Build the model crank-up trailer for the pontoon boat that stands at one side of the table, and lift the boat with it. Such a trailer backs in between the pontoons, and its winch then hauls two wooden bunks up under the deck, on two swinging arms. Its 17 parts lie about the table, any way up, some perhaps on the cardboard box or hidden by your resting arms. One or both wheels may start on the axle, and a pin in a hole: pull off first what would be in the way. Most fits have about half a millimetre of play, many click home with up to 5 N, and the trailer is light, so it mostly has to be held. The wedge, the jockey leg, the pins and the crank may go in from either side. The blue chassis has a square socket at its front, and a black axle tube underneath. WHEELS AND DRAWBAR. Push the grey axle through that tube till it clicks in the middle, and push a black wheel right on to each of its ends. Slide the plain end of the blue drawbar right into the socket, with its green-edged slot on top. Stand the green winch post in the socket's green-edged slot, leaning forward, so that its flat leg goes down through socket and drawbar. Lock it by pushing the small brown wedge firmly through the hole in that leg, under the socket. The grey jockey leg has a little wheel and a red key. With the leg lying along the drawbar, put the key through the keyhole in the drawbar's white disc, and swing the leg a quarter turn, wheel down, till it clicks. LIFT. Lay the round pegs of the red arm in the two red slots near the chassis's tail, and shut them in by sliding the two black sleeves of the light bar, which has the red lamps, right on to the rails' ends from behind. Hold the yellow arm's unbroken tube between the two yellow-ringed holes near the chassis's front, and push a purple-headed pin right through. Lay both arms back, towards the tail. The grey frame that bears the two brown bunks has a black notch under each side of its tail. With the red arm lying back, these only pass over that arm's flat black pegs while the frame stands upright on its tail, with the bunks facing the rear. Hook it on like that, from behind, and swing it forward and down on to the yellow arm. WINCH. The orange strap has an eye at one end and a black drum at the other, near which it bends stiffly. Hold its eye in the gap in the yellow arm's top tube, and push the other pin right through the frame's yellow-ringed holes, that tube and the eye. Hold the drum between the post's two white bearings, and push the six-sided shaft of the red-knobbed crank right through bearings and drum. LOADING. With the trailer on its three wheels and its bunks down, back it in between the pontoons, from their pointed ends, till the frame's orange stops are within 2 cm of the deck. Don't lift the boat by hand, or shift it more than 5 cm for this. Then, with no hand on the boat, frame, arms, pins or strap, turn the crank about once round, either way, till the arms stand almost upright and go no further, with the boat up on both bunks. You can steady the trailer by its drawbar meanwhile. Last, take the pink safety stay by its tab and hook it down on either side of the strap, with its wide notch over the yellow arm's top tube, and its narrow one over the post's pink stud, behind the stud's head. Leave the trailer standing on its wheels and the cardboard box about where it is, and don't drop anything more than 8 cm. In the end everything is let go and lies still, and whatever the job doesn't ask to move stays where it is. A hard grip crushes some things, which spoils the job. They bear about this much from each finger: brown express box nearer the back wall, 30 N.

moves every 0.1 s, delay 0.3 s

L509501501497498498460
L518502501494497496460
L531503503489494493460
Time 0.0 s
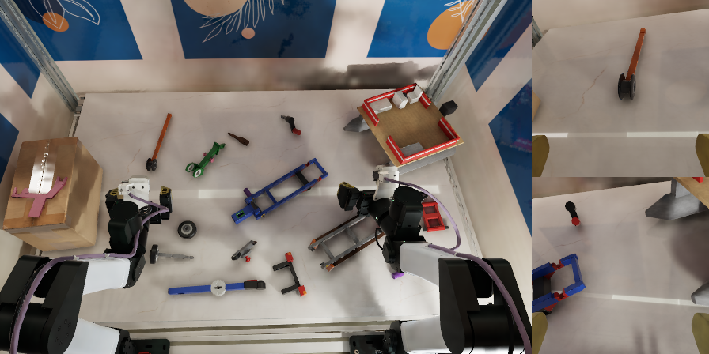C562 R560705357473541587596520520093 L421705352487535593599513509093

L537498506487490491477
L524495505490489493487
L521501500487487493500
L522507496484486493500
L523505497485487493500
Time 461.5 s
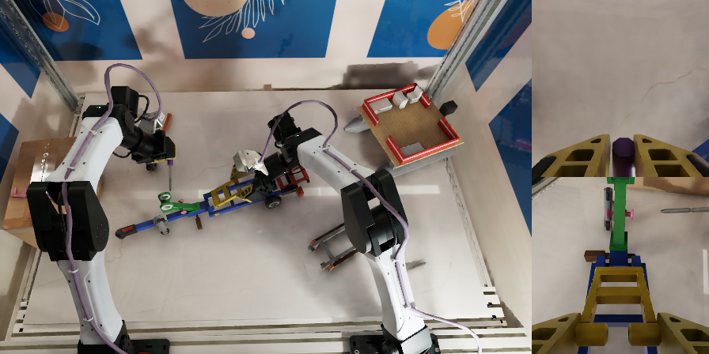C562 R479704351415543470466499594047 L438705376541589521590457504014

R501502500 L531529512495494480490
L527530509496496483490
L525532507496497484490
L523531507497499486490
L520527502498500489490
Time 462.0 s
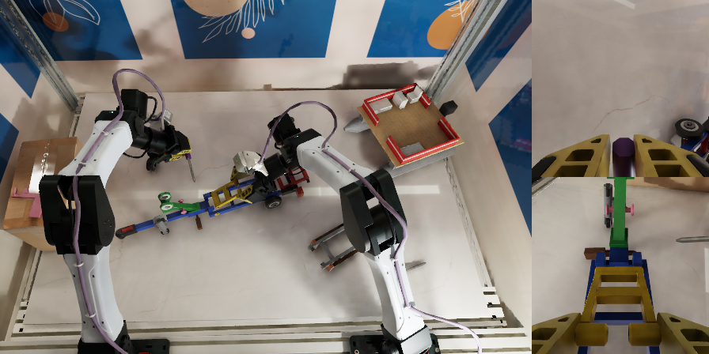C562 R479705351415544470467501594047 L447707381557578524576438521014

L518523497499502491490
L517520494500502492490
L516515494501503493490
L516510495502503494490
L516503496504503494490
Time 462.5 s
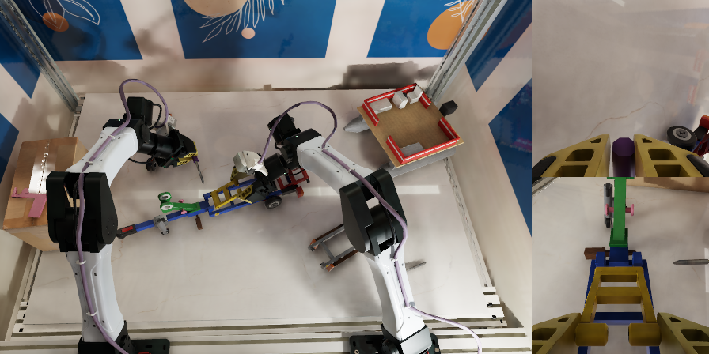C562 R479705351415544470467501594047 L451713381562574524569433528014

L514500499505503494490
L513496501506503494490
L512492505507503494490
L512491504507503494490
L511492503506504494490
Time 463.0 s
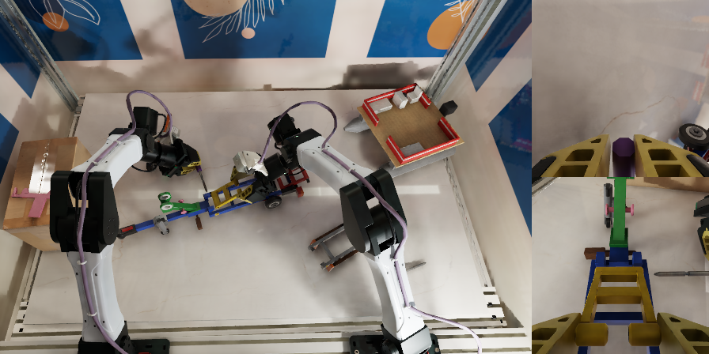C562 R479705351415544470467501594047 L452718378563575521568434531014

L511493503505504494490
L510494503505503495490
L507496503504503497490
L504498502503502499490
L501498502
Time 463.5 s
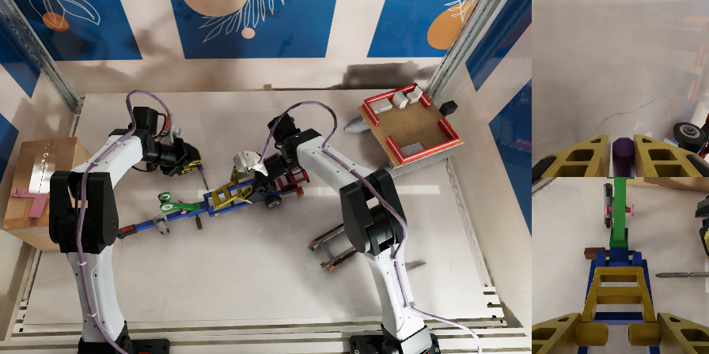C562 R479705351415544470467501594047 L454717378565572522566431529014

hold
hold
hold
hold
R499501500
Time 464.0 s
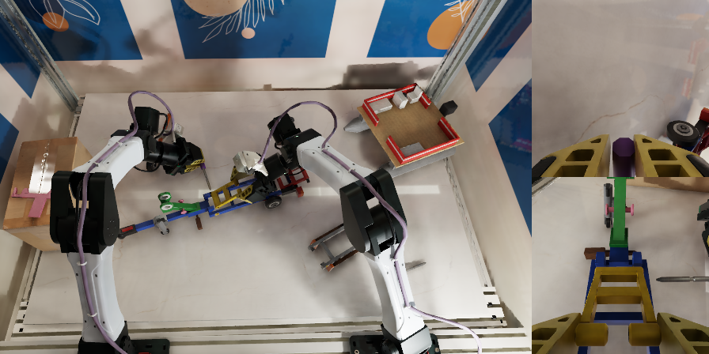C562 R479705351415544470467501594047 L456716379567570523565429525014

R498503499
R498505499
R498507499
R497508499
R496508498
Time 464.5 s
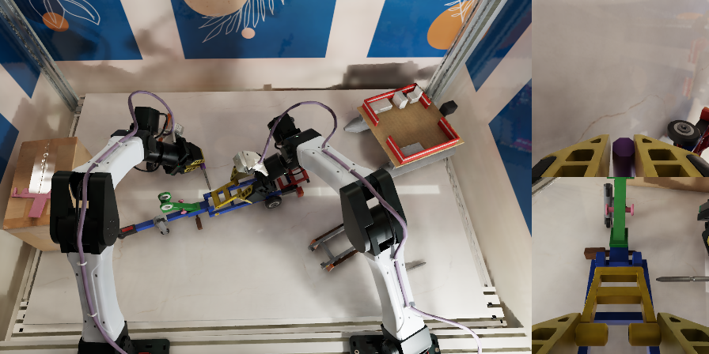C562 R479705351415544470467501594047 L456716379567570523566429525014

R496509498
R496509498
R495509497
R494509497
R494506497
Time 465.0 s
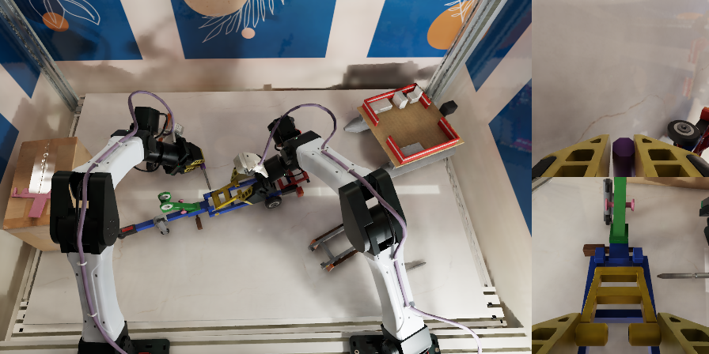C562 R479707351415544470467501594047 L456716379567570523566429525014

R494504498
R495503498
R495503498
R495503498
R495503498
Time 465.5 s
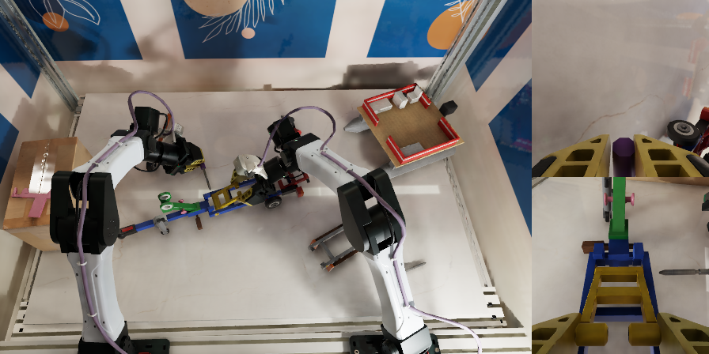C562 R479708350415544470467501594047 L456716379567570523566429525014

R496502498
R497502498
hold
hold
hold
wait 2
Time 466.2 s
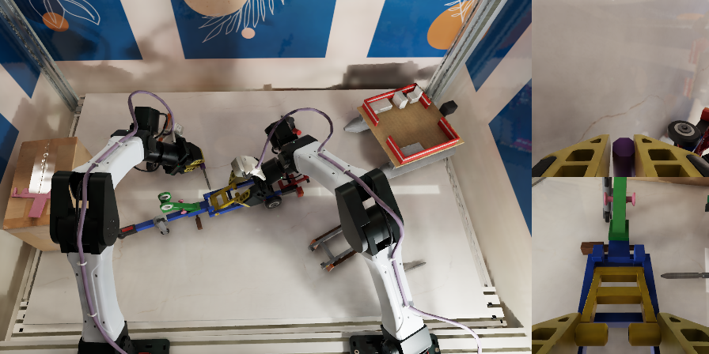C562 R478709350415544470467501594047 L455716379567570523566429525014

L500500497
L501499494499501500490
L501499493
L501502493
L501505494
L501507494
L501508494
L501507494
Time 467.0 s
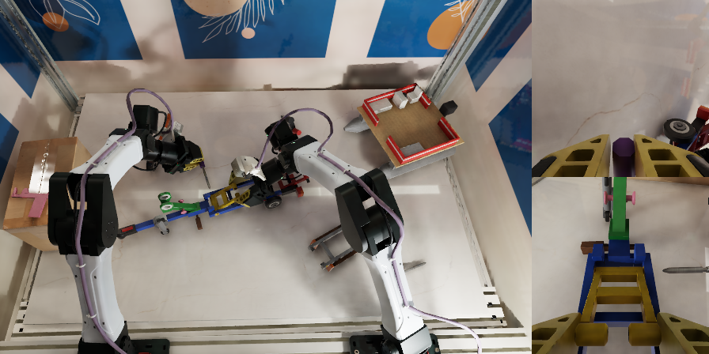C562 R478709350415544470467501594047 L455714379567570524566429524014

L501507494
L501507495
L501505496
L501503498
L501503498
L501502499
hold
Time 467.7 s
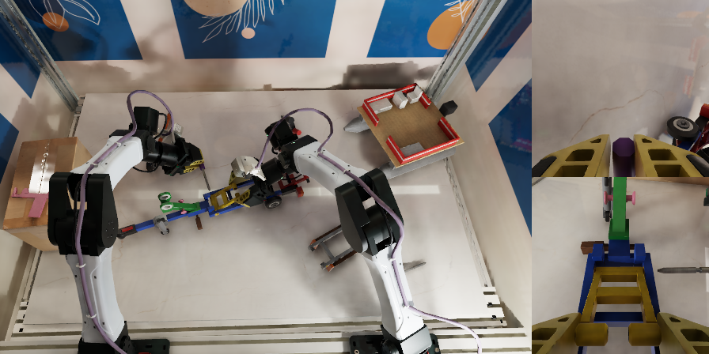C562 R478709350415544470467501594047 L455715378567571523566429524014

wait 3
L501501499
L501501498
L501501496
L502500496
L502498497
L502496497
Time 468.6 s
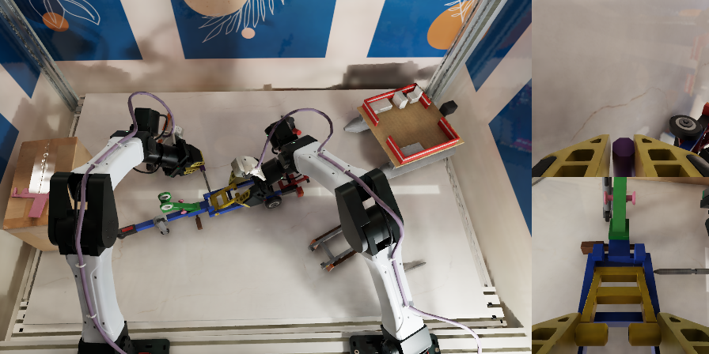C562 R478709350415544470467501594047 L456716376567571522566430525014

R501499502 L502497498
R501499501 L502497499
R501499502 L502498501
R501499502 L502498501
R501499502 L502498501
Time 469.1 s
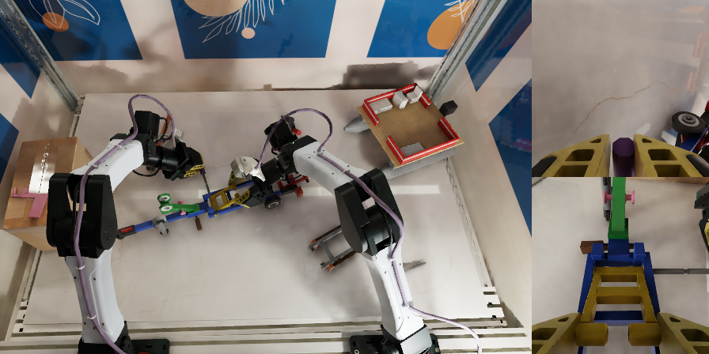C562 R477710350415544469466501594047 L456717375567571521566430526014

R501499502 L502497501
R501499502 L502498501
R501499502 L501498502
R500499502 L500499502
R500499501 L500499502
L500499502
